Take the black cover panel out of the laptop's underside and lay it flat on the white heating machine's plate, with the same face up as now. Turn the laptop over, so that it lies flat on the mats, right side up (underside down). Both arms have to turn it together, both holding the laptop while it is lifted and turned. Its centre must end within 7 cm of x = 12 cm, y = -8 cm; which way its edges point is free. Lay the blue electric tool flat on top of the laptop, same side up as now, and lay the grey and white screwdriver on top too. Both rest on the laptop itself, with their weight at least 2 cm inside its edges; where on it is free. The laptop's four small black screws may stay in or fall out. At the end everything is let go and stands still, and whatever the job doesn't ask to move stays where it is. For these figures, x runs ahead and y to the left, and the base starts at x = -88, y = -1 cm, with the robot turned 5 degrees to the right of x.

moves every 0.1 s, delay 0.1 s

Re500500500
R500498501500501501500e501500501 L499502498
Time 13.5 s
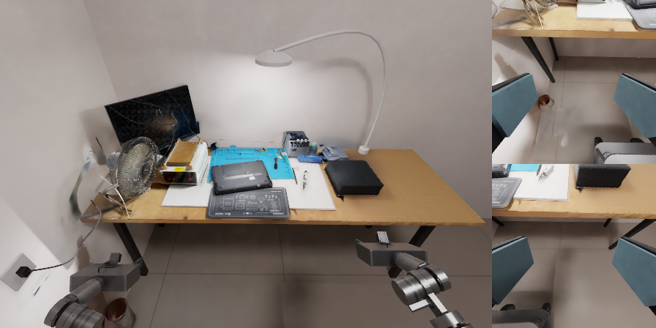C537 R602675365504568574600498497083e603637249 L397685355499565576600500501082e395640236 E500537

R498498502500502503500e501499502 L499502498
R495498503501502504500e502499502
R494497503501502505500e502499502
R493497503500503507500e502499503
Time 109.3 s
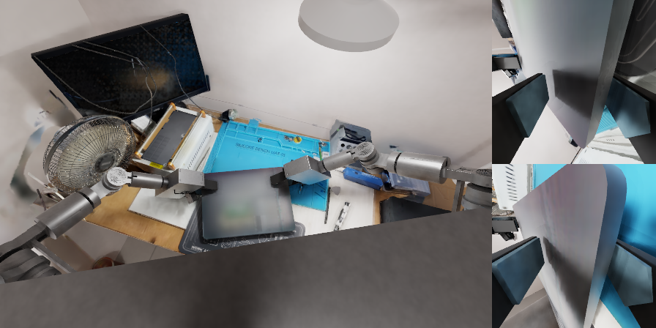C560 R526683339426567499566573518060e621606300 L469683333572567519432573502058e387618265 E491560

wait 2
R501500500 L498500500
R504500500 L496499499
R505500501 L496499499
R505500501 L495500500
R505500500 L495501500
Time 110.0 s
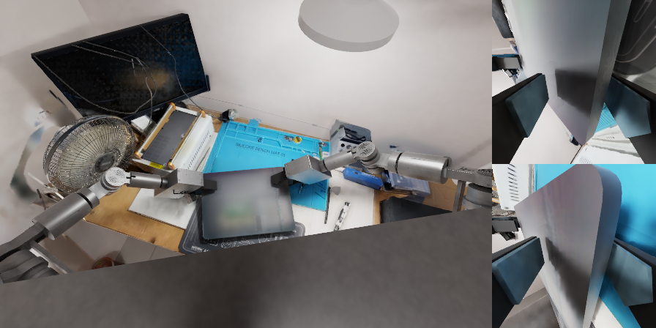C560 R527682339425566499565574518060e622606300 L468682332572567519432573503058e386618265 E491560

R505500501 L495500499
R505500501 L495500499
R505500501 L494500499
R505500501 L495500500
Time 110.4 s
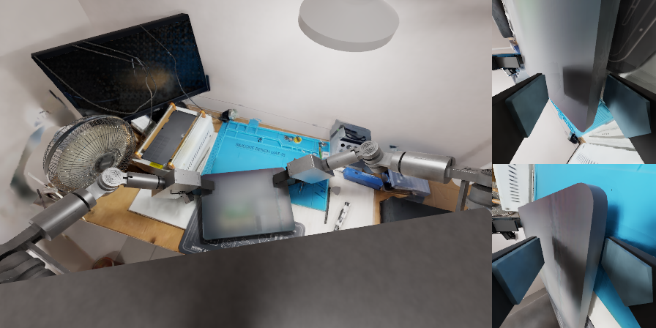C560 R529682339425566500565574519060e623606300 L466682332572567519432573502058e385618264 E491560

R505500500 L495501500
R506500500 L494501499
R505500500 L494501499
R505499501 L494499498
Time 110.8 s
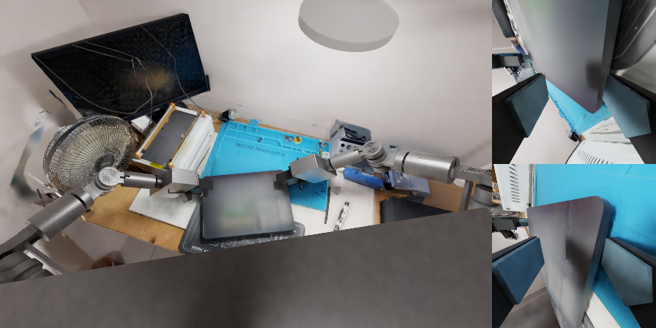C560 R531682340425566500565574519060e625605299 L465680333573566519432574503058e384618264 E491560

R506498501 L495497498
R505493501 L496494496
R503490500 L497490494
R502488501 L498489494
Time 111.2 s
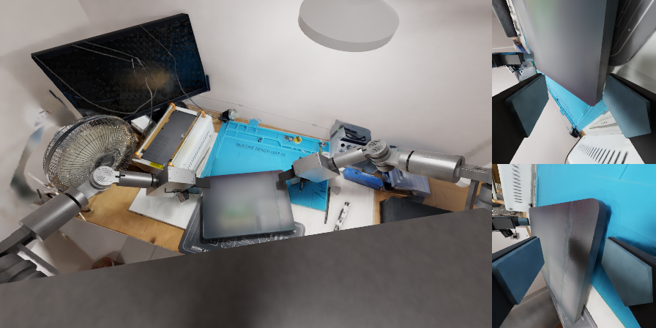C560 R532678340425566499564574518060e627603299 L464677332573566520433574503058e381618263 E491560

R502488501 L498489494
R503488501 L497489494
R502493500 L498494496
R502493501501500500495 L498494496
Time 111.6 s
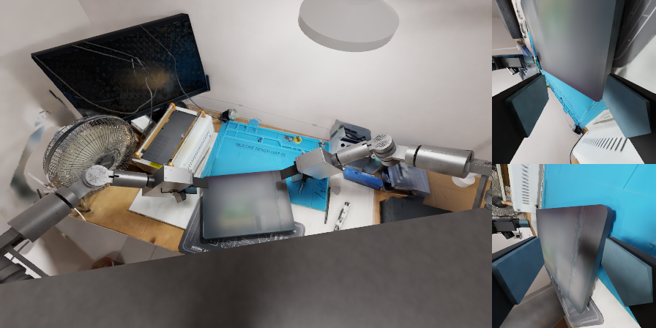C560 R533674340425566499564574519060e630600300 L463672330573566520433574503058e377617262 E491560

R502489500501500500495 L498491494
R503487501 L498489494
R502487501 L498489494
R502487501 L497489494
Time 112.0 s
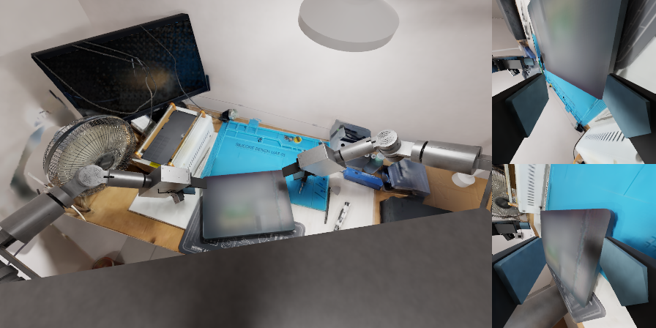C560 R534668340424566499564574519056e633598301 L463667327573566520433574503058e374616261 E491560

R502492500 L498493496
R501498500 L499498499
hold
hold
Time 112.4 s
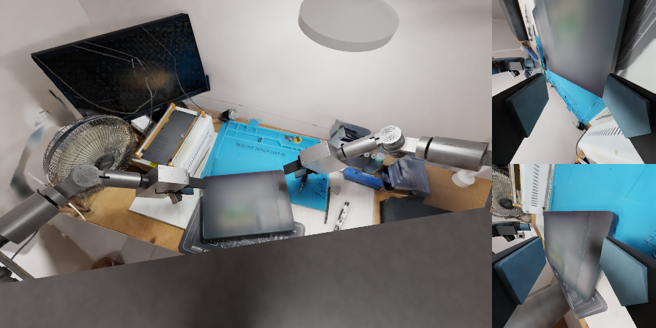C560 R534666340425566500564574519056e634596301 L462665326573566520433574503058e373615261 E491560

hold
R500501497501498499500e500499501
R500501488504492498500e500499501
R500501477508484497500e501498501
R501502467512476497500e501497502
R504503459515469496500e501497502
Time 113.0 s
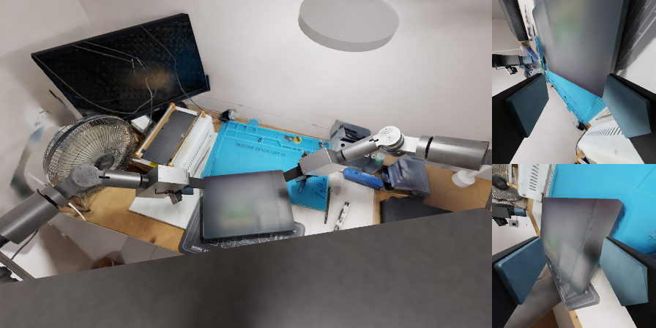C560 R534667331428569491560568542056e634595302 L462665326573566520433574503058e373615261 E491560

R510505454517465494500e501496502
R517507455519461494500e502495503
R524509458521457494500e502495503
R531510463522455494500e502494503
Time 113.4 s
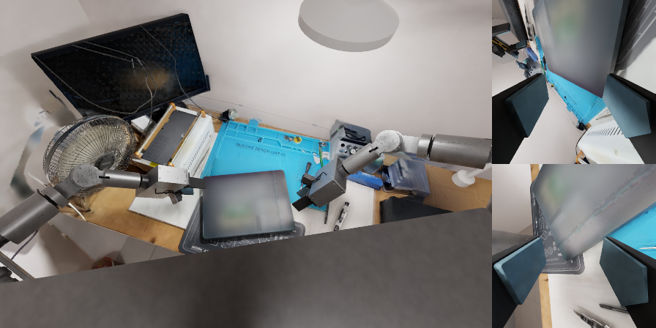C560 R542670311446580475526545586056e635593303 L462665326573566520433574503058e373615261 E491560

R536510471522455493500e503494503
R539510481521456492500e502494503
R540509490520456492500e502495502
R539506499519459492500e503495502
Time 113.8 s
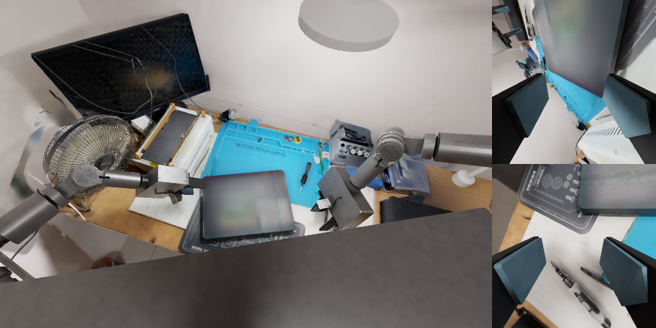C560 R558675302474593475465515592056e636591304 L462665326573566520433574503058e373615261 E491560

R536503507518463492500e503494502
R531501512516467492500e503495502
R526499515514472493500e502496501
R520497514511478494500e502496501
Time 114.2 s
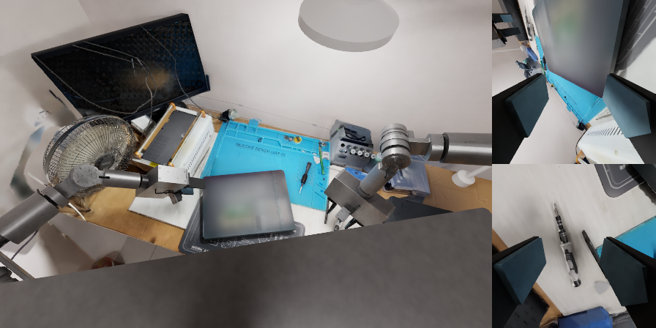C560 R572675307494600492424501565056e637589305 L462665326573566520433574503058e373615261 E491560

R514497511508484495500e501498501
R507498507505491498500e501499500
R502500503502497499500e501500500
hold
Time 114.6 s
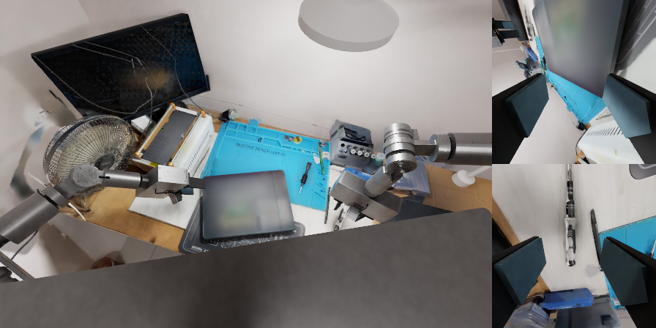C560 R576674310500600500415500553056e637588305 L462665326573566520433574503058e373615261 E491560

hold
hold
hold
R501506499500500500495
R501512499500500500495
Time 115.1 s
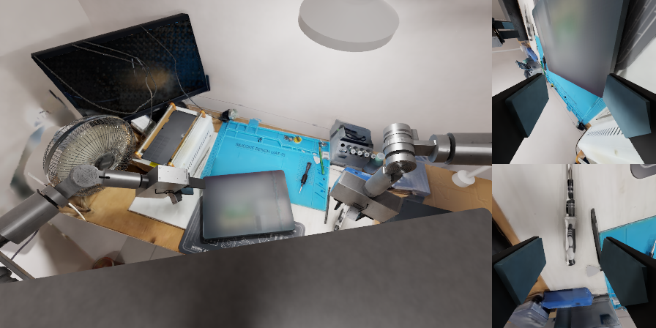C560 R577675310500600500415500553054e637588305 L462665326573566520433574503058e373615261 E491560

R502514498500501500493
R502514498500501500494
R502514498
R502510499
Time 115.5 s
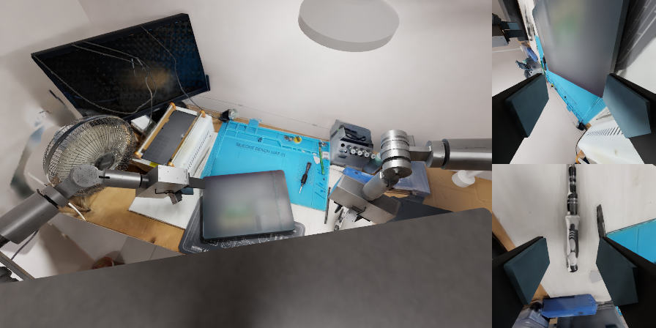C560 R578681310500600500416500554048e637590304 L462665326573566520433574503058e373615261 E491560

R501510499
R500513500
R500514499
R500514499
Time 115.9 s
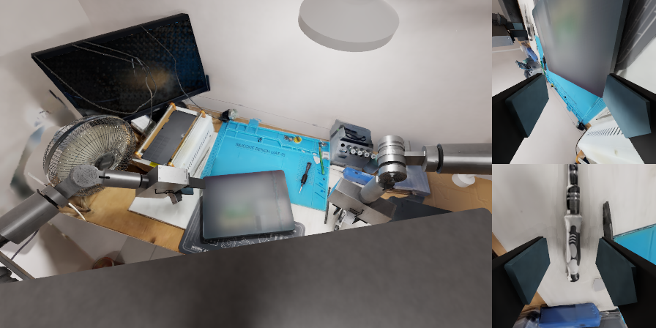C560 R578686310500600500416500554048e636592303 L462665326573566520433574503058e373615261 E491560

R500515499
R500510499
R500504499
hold
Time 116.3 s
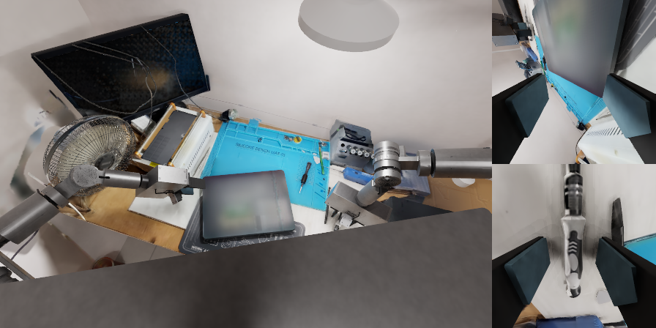C560 R578689309500600500416500554048e635594302 L462665326573566520433574503058e373615261 E491560

R500500500500500500495
R500500500500500500495
R500500500500500500493
R500500500500500500493
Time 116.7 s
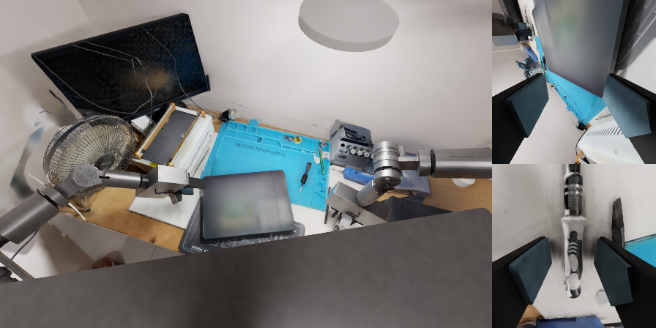C560 R578690309500600500416500554041e635594302 L462665326573566520433574503058e373615261 E491560

R500500500500500500493
R500501500500501500493
R500501500500501500493
R500500500500500500493
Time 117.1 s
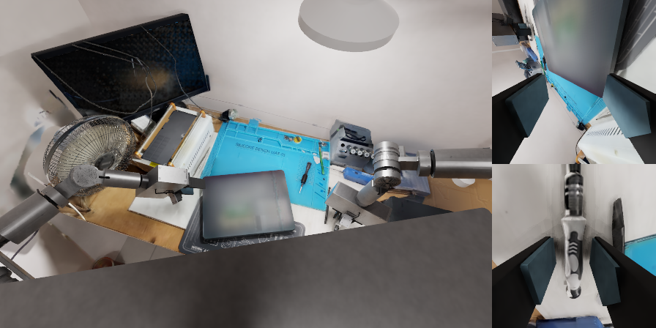C560 R578690309500600500416501554032e635594302 L462665326573566520433574503058e373615261 E491560

R500500500500500500493
R500500500500500500493
R500500500500500500493
R500501500500500500493
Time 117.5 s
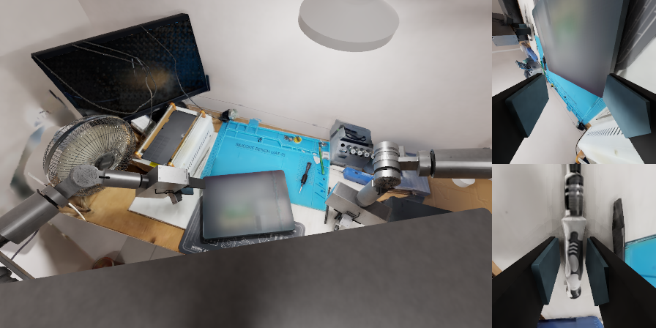C560 R578690309500600500416501554023e635594302 L462665326573566520433574503058e373615261 E491560

R500501500500500500493
R500500500500500500493
R500500500500500500493
R500500500500500500493
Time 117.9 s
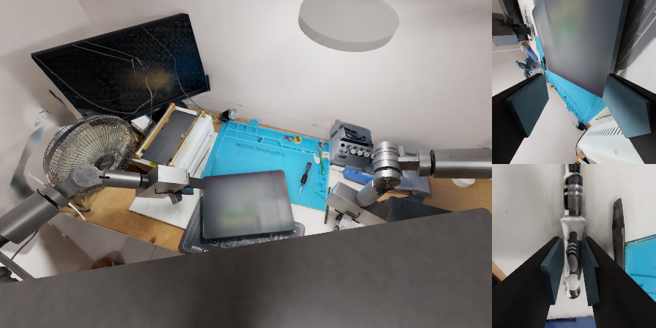C560 R578690309500600500416501554018e635594302 L462665326573566520433574503058e373615261 E491560

R500500500500500500495
R500501500500500500506
R500495500
R500488500
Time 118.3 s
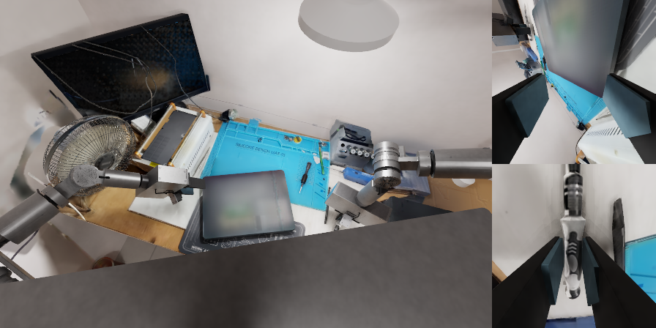C560 R577689309500600500416500554018e635593302 L462665326573566520433574503058e373615261 E491560

R500486500
R500486501
R500486501
R500491501
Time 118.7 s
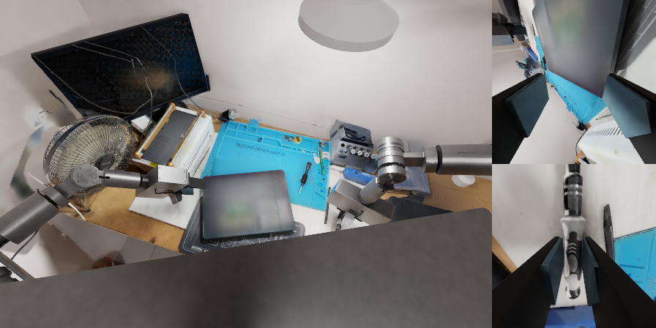C560 R577683309500600500416500554018e636592303 L462665326573566520433574503058e373615261 E491560

R500491501
R500488500
R500486501
R500486501
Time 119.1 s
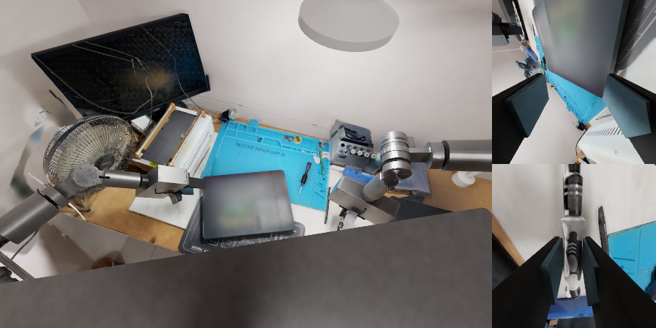C560 R578678309500600500416500554018e637590303 L462665326573566520433574503058e373615261 E491560

R500486501e503501497
R500491500e503504496
R499498499
hold
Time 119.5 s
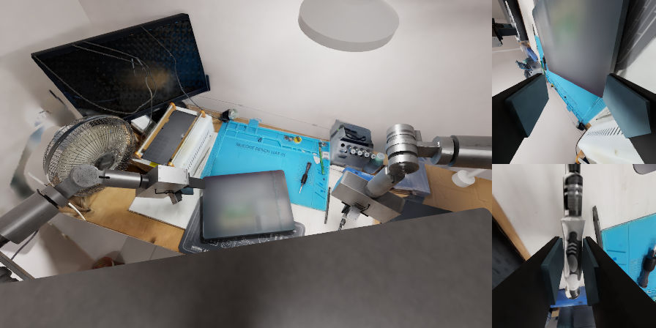C560 R577674310500600500416500554018e638590303 L462665326573566520433574503058e373615261 E491560

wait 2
R496501502500501500500e496502502
R484504507500504500500e485506508
R467507512500508500500e470511515
R452508514500512501500e455514519
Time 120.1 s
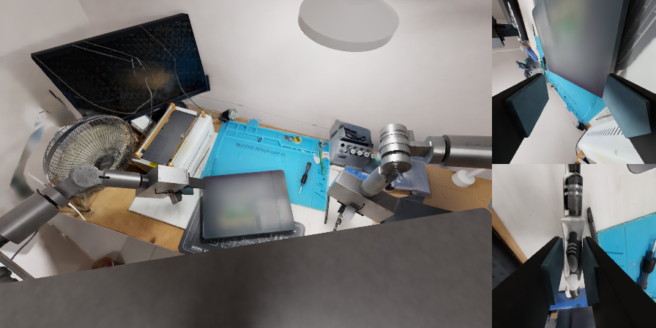C560 R571676312501600500420500560018e630592306 L462665326573566520433574503058e373615261 E491560

R440507514500514501500e444514520
R432504511500515500500e435513519
R427500505500515501500e430510514
R427497499500515501500e430506508
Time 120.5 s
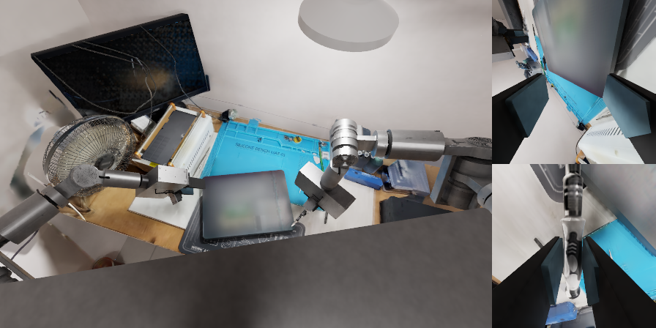C560 R544678317500600500436500577018e606597313 L462665326573566520433574503058e373615261 E491560

R432495495500514500500e434502503
R441493492500511500500e442499499
R455493491500509500500e457498497
R474495493500505500500e475498497
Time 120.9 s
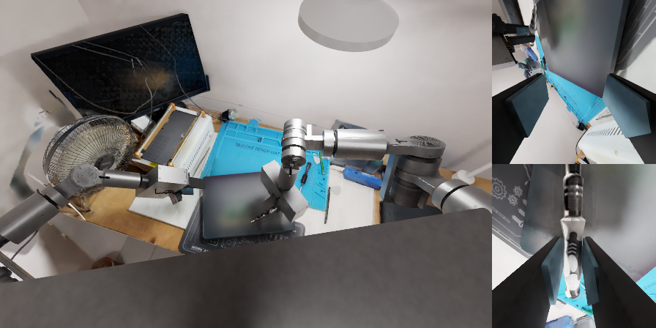C560 R520676314500600500451500587018e584597314 L462665326573566520433574503058e373615261 E491560

R490498497e491499499
hold
hold
hold
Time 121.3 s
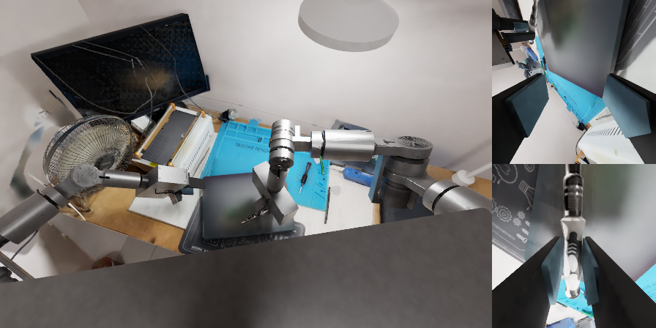C560 R517675313500600500452500588018e579597313 L462665326573566520433574503058e373615261 E491560

hold
R500506500
R500512500
R500514500
R500514500
R500509499
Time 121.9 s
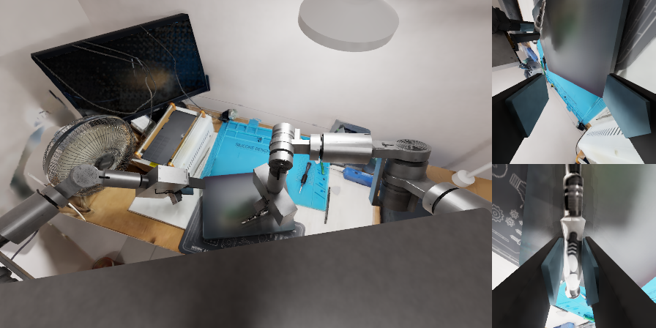C560 R518680313500600499453501588018e579599312 L462665326573566520433574503058e373615261 E491560

R500505499
R500504500e501507495
R500505500e501507495
R500503499
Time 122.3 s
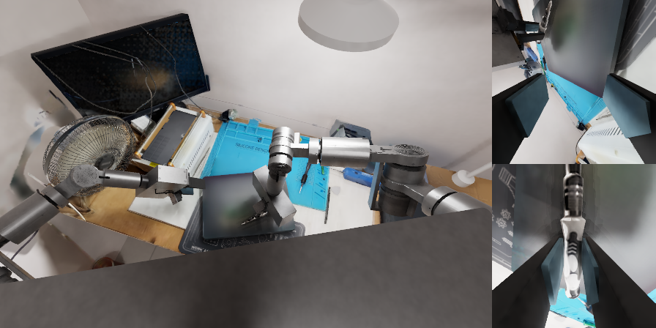C560 R517682313500600500453501588018e579600311 L462665326573566520433574503058e373615261 E491560

hold
R500500500500500500526
R500501500500500500526
R500501500500500500514
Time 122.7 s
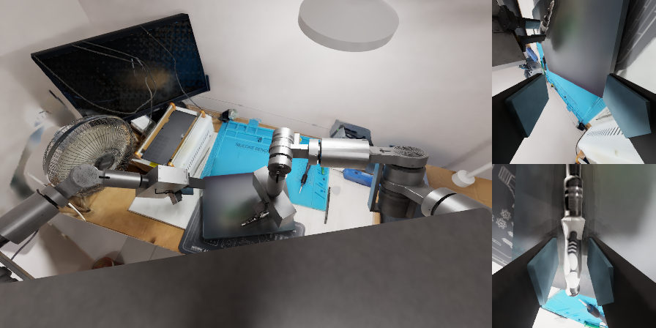C560 R518682313500600499453501588043e579601310 L462665326573566520433574503058e373615261 E491560

hold
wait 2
R500494500
R500488500
R499486500
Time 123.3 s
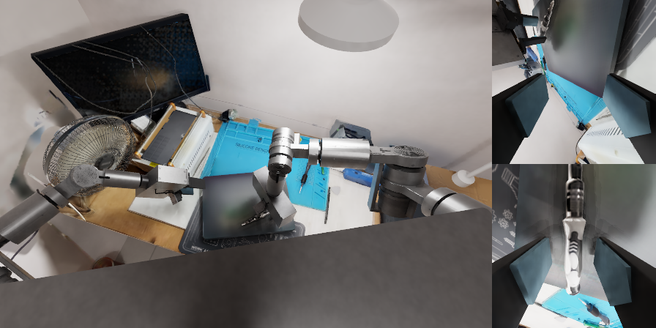C560 R517680313500600500452500588043e579600311 L462665326573566520433574503058e373615261 E491560

R500486500
R500486501
R500492501
R500492500
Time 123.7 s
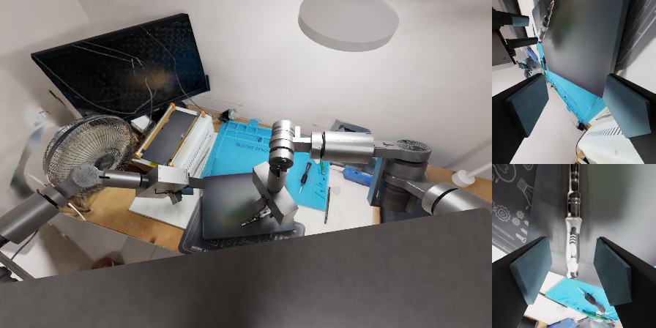C560 R517675313500600500452500588043e579598312 L462665326573566520433574503058e373615261 E491560

R500489500e501502499
R499486501e501502499
R499486499
R499486500
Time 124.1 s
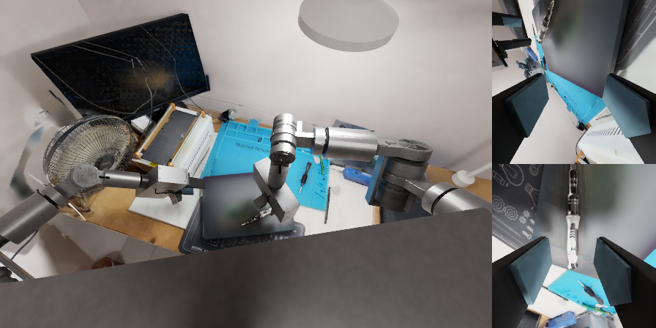C560 R518670313501600500453500588043e579598313 L462665326573566520433574503058e373615261 E491560

R500492501
R500498500
hold
hold
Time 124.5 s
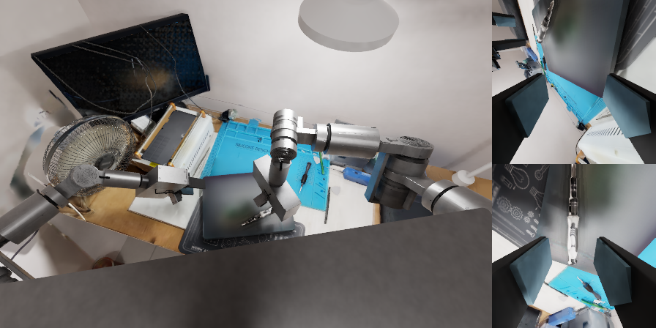C560 R517667313500600500452500588043e581597313 L462665326573566520433574503058e373615261 E491560

hold
R504503503501502500500e505502500
R515507511502506500500e516504500
R531513520504512500500e531507500
R548518527506517500500e546508498
R562520530508521500500e558508494
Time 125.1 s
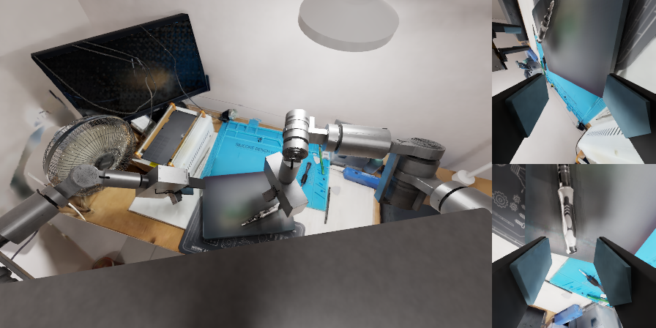C560 R530672321501600506467495594043e592599312 L462665326573566520433574503058e373615261 E491560

R575520531509523500500e566506489
R584517528510524500500e572501483
R591512524511525499500e572496477
R593505518512523499500e570491472
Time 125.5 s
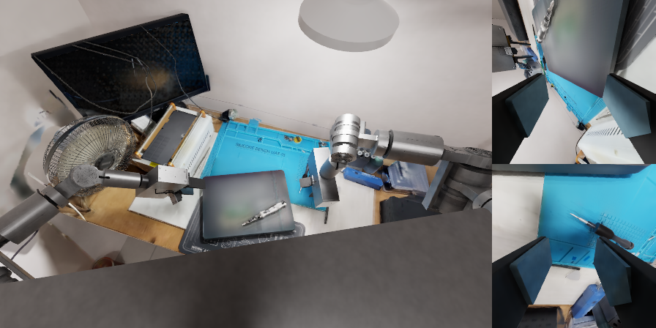C560 R563679333505598520503479598043e619599306 L462665326573566520433574503058e373615261 E491560

R591499512512521499500e566485468
R585494506512519498500e558481468
R574490502511516498500e548480469
R560488499508512499500e539480472
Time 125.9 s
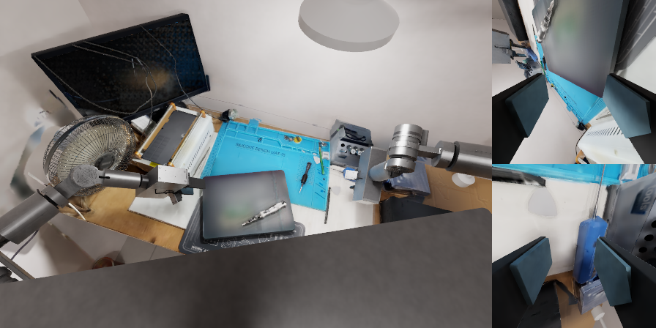C560 R598676337514592535529462588043e643593295 L462665326573566520433574503058e373615261 E491560

R545489498506509499500e528483478
R526493498504505499500e516490487
R509498499e506496495
hold
